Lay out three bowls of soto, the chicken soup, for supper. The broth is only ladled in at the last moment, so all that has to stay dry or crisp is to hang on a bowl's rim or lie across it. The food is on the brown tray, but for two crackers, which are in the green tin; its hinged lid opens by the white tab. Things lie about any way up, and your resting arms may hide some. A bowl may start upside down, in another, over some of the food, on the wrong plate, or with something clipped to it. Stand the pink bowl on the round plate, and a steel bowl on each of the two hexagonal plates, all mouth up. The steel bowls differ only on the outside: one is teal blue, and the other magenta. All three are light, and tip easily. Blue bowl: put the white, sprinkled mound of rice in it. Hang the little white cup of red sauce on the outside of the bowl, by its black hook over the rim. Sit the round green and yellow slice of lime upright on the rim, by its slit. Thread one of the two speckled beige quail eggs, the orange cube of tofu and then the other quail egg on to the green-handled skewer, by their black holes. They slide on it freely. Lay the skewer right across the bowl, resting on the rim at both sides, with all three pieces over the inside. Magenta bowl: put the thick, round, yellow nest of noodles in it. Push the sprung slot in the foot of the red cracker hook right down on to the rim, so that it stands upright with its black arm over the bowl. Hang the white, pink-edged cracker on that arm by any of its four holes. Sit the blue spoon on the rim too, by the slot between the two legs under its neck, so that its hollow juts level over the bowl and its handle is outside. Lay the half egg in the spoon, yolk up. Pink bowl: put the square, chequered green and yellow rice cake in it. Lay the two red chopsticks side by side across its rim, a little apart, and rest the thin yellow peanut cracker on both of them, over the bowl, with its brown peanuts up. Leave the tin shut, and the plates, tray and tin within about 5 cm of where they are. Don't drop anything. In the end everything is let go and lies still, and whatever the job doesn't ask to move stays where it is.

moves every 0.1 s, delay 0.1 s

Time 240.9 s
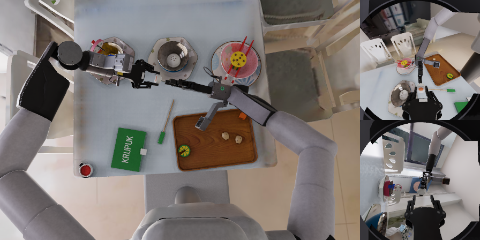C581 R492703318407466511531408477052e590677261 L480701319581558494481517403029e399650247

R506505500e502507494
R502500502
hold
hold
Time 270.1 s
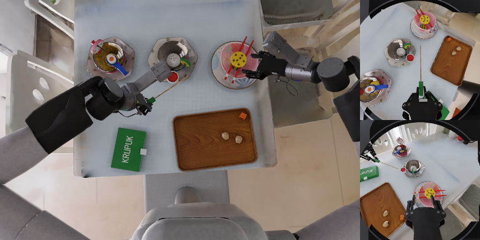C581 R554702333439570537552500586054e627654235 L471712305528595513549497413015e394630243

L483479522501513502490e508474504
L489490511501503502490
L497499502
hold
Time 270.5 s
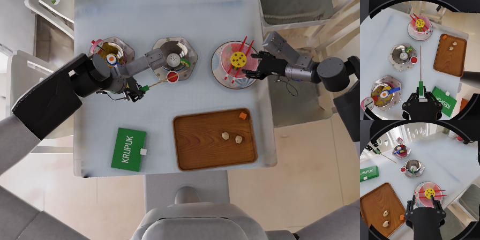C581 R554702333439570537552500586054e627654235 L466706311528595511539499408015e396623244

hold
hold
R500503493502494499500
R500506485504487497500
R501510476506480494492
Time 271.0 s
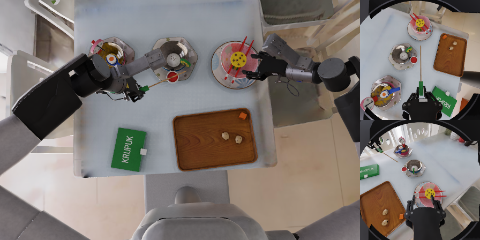C581 R554703330437570534544496590054e628653234 L466707311528595511539499408015e396623244

R501512471507475493492
R502513469508473492495
R502513470508473492500
R501513469508473493494
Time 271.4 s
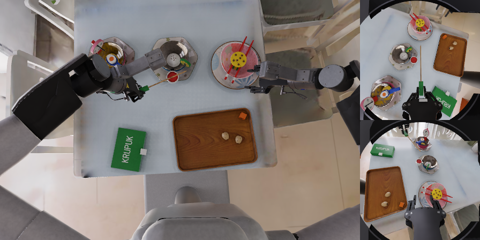C581 R555709318436575517505481598047e629651232 L466707311528595511539499408015e396623244

R500513469508474493494
R501515468507473492500
R500516467507472492500
R500517469508473493500
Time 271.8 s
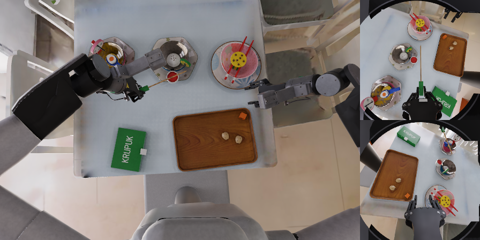C581 R557715305441581502464472589041e629651232 L466707311528595511539499408015e396623244

R499518468508473493500
R500521466507472492500
R500522466507472492500
R500523467507472493500
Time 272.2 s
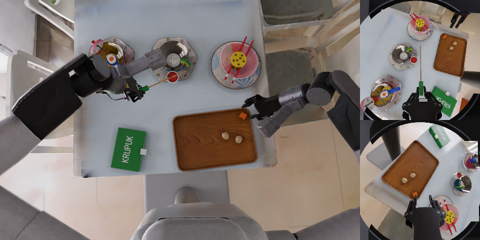C581 R558723293453588492430468563041e629651231 L466707311528595511539499408015e396623244

R499524466507472493500
R498523467507473493500
R498522467506474494500
R498516474504480496500
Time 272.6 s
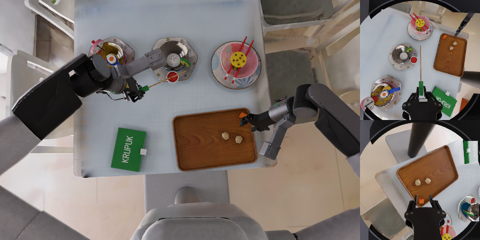C581 R559732282468594487408473528041e629652231 L466707311528595511539499408015e396623244

R497512480502486497500
R498506489501493498500
R497502494e500496502
R498500498
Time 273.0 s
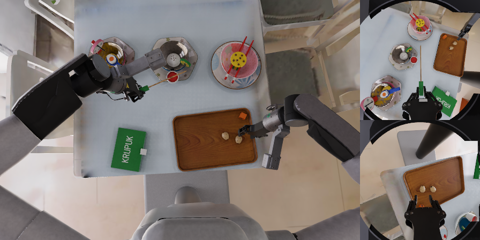C581 R558736276472595485405475516041e629652231 L466707311528595511539499408015e396623244

hold
hold
hold
hold
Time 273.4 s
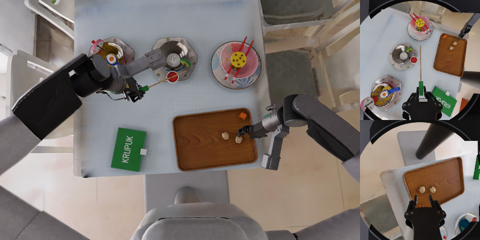C581 R558735277473595485404475516041e629652231 L466707311528595511539499408015e396623244

R497510498
R494521496501502500500
R492524493
R493521492
R494515495
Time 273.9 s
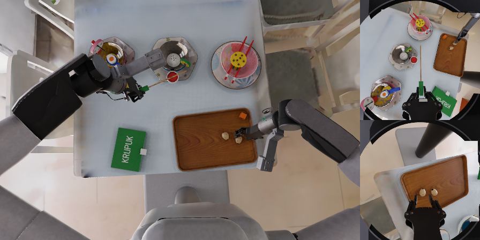C581 R556743276473595487405475517041e628654232 L466707311528595511539499408015e396623244

R496511497
R497509498
R497508498
R498505498499500500486
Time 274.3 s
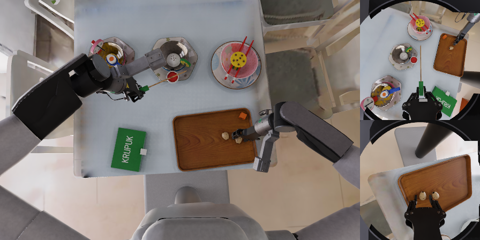C581 R555747275472595487405475517041e628656232 L466707311528595511539499408015e396623244

R499503498499500500486
R499502499500500500464
R499501499500500500471
R499501499499500500477
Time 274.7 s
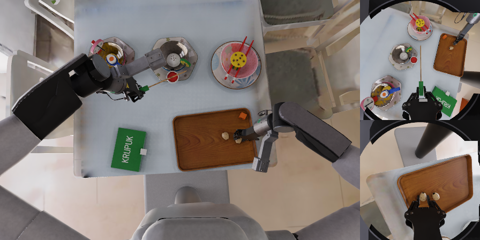C581 R555747275473595486405475517024e627657233 L466707311528595511539499408015e396623244

R500501499499500500477
R499501499500500501477
hold
R499501498
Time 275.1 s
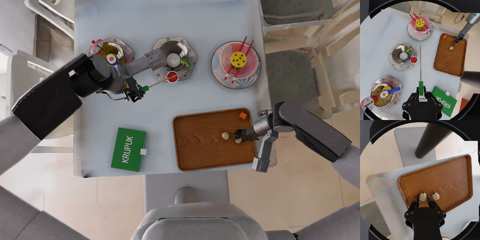C581 R555747275472595486405474518024e627656233 L466707311528595511539499408015e396623244

hold
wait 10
R499489499
R499476500
R489468517503506503490
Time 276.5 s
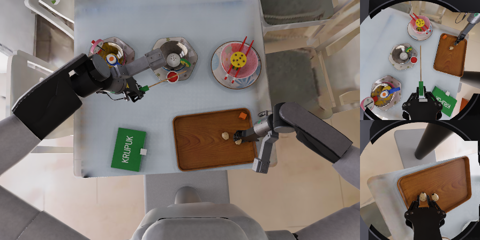C581 R554743274472595485405474518024e628656232 L466707311528595511539499408015e396623244

R479467531506512506490
R471465539507516508490
R467463543508518509490
R464462545509518509490
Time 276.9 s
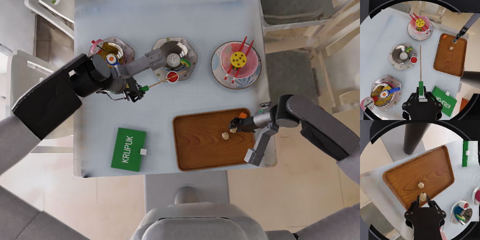C581 R544730288461592501414463537024e627655234 L466707311528595511539499408015e396623244

R464463544508518510490
R462466544508518510490
R462468545509519510490
R460470545509519511490
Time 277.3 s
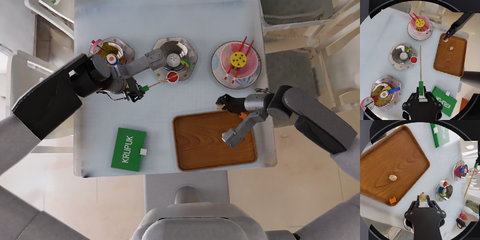C581 R530717307453585524434448554024e623658240 L466707311528595511539499408015e396623244

R460472545508519511490
R461475543508519510490
R463476541508518510490
R471482530505512508490e475520517
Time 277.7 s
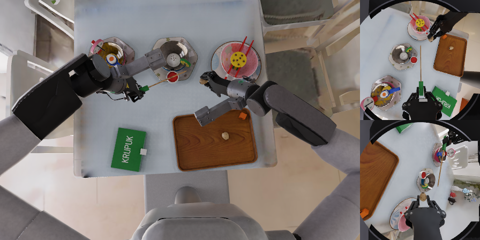C581 R515707325452573548460433562024e615664248 L466707311528595511539499408015e396623244

R479487521504508505490e480516512
R489495510501505503490
R495499501
hold
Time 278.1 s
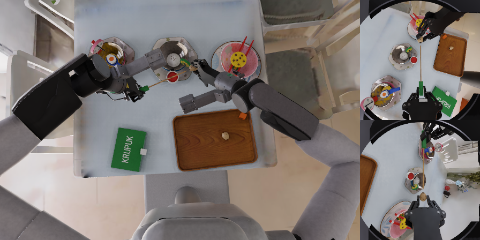C581 R510704331453570554468429563024e609669252 L466707311528595511539499408015e396623244

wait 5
R497500499499499504490
R494500497497499508490
R495502497498500505490
R495502497
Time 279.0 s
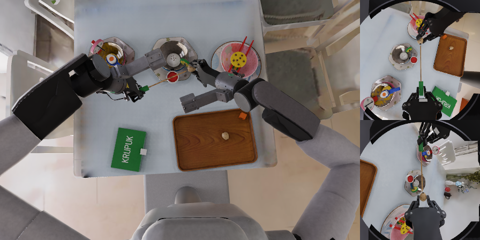C581 R508704330447567552472429565024e609670251 L466707311528595511539499408015e396623244

R493500496
R491500495
R488501494
R486501493
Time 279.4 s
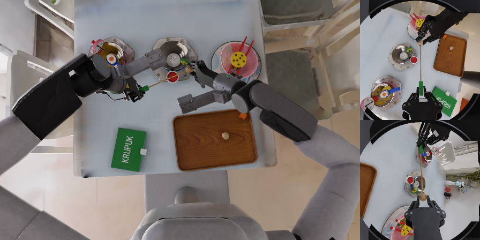C581 R506704329448567553473429565024e608671252 L466707311528595511539499408015e396623244

R482501491
R479501491
R477501489
R477500489
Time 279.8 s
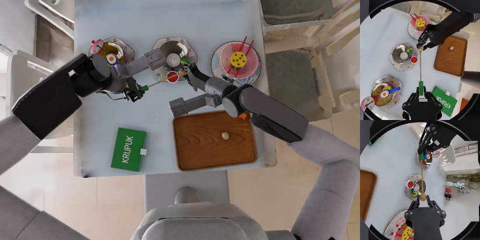C581 R499705326448567553473429565024e604673254 L466707311528595511539499408015e396623244

R477499489
R477500489
R477500489
R477500489
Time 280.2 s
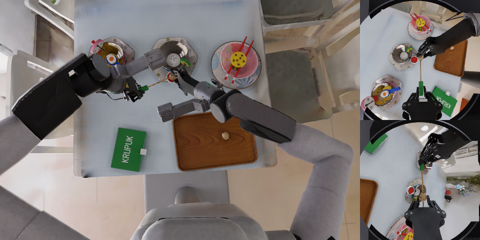C581 R491705323448567553473429565024e599675257 L466707311528595511539499408015e396623244

R478500489
R478500490
R479500490
R480500490e484507504
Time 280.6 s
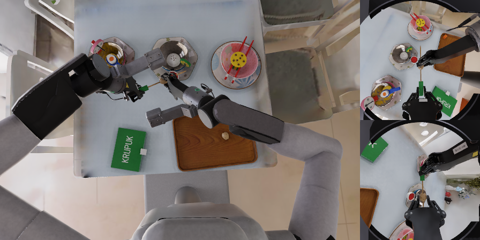C581 R484705319448567552473429565024e593676259 L466707311528595511539499408015e396623244

R487500493500499500514e490506501
R494500496499499501512
R498499499500500501510
hold
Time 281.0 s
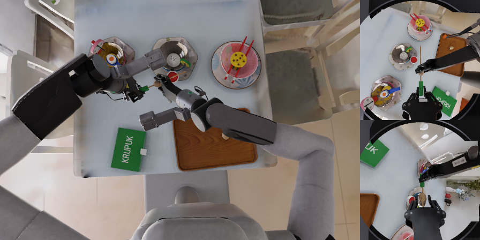C581 R481705318447567552473429565034e590678260 L466707311528595511539499408015e396623244

hold
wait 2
R503492496
R507484493
R512474491
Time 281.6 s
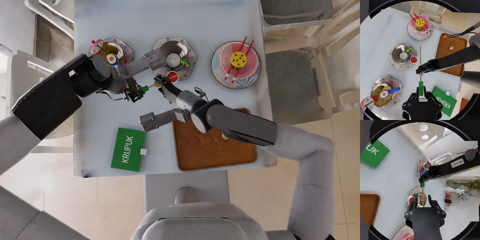C581 R481703316447567552473429565035e592677260 L466707311528595511539499408015e396623244

R515468489
R519462487500499500500
R521460485
R537484490497494494500
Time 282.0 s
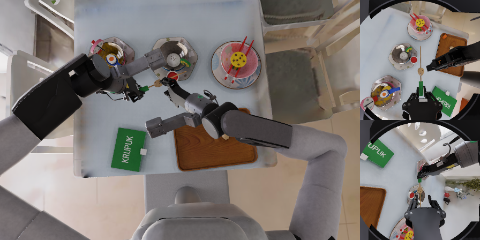C581 R489690310447568550472430566035e599671259 L466707311528595511539499408015e396623244

R550512492491488489500
R562527498489488487492
R563530499488487487492e536474479
R563535498487487486494e529473484
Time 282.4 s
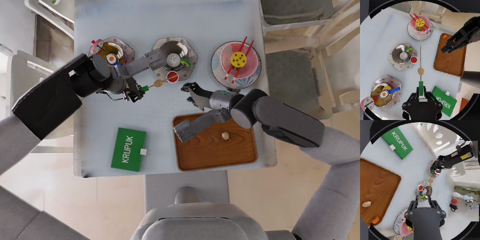C581 R509698304450583526447447567029e611664254 L466707311528595511539499408015e396623244

R564535501489488486500
R560537498489487487500
R558540497488487487500
R556542496488488487500e504484502
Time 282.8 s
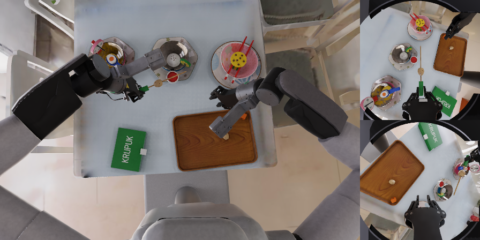C581 R533714302465594502425470560027e617657250 L466707311528595511539499408015e396623244

R554543496488488487500e502475508
R555540498489488487500
R552537499490489488500
R538528499493491491500
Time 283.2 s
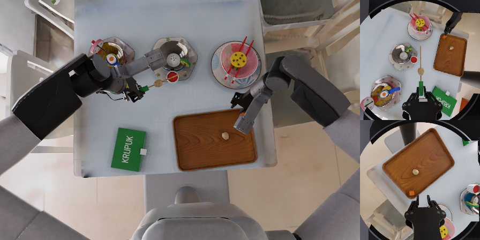C581 R554731300482597481412493548027e617651253 L466707311528595511539499408015e396623244

R527519499495494494500
R513509500497497497500
R505502501
hold
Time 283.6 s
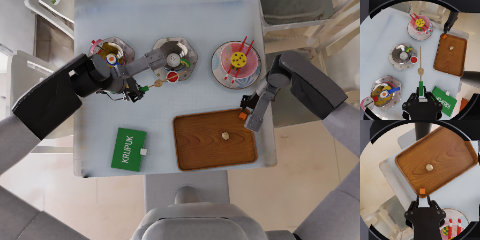C581 R561736300489596476410500543027e615649255 L466707311528595511539499408015e396623244

hold
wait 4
R499511498
R497521495
R497524492
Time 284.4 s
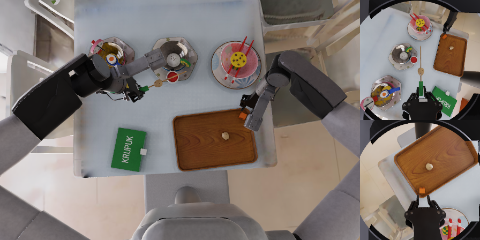C581 R561739300489597477410500543027e615649256 L466707311528595511539499408015e396623244

R498522493e496497505
R498516495e496492506
R501510498
R500507500
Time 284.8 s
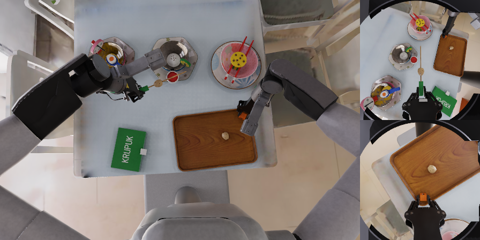C581 R560746297489596476410500543027e613649258 L466707311528595511539499408015e396623244

R500507499
R499504498500500500473e498491504
R500502499500500500473e498488505
R502499502501500499479
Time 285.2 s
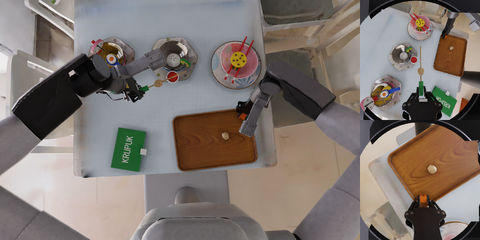C581 R560748297489596476410500543022e613648258 L466707311528595511539499408015e396623244

R500499501501500499479
R499500500500500500479
hold
hold
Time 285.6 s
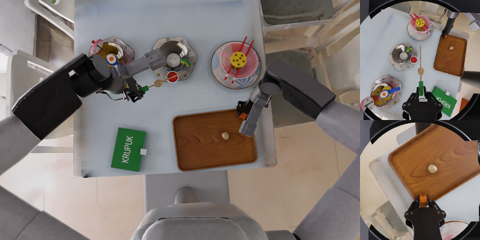C581 R560748297489596476410500543022e613645259 L466707311528595511539499408015e396623244

hold
R499487500
R498474501501501500490
R484465513505507503490
R470462522508512506490
R460459527510514508490e501482500
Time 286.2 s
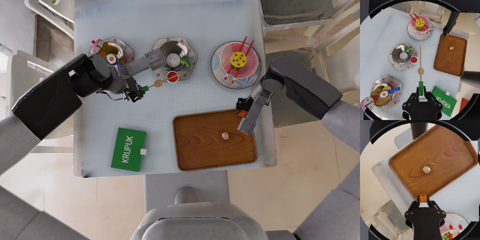C581 R554736300484597481414496551022e614642258 L466707311528595511539499408015e396623244

R456457530511515509490e499482502
R456458532512516508490
R452459531512517509490
R449462531512517509490
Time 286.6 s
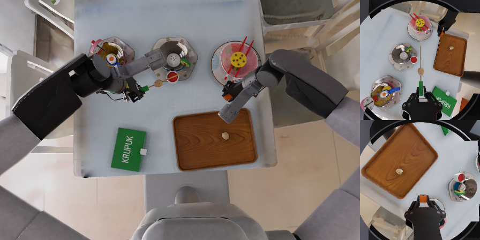C581 R535720313470595503431476569022e613637260 L466707311528595511539499408015e396623244

R449465532512517509490
R450469530512516509490
R451472528512516509490
R462479520508512507490
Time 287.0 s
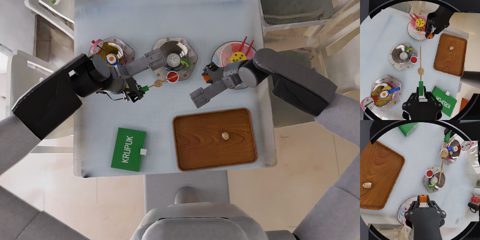C581 R516707327462588529456455578022e608637264 L466707311528595511539499408015e396623244

R473487512505507505490e487510509
R487494506503504502490e494509504
R495499501
hold
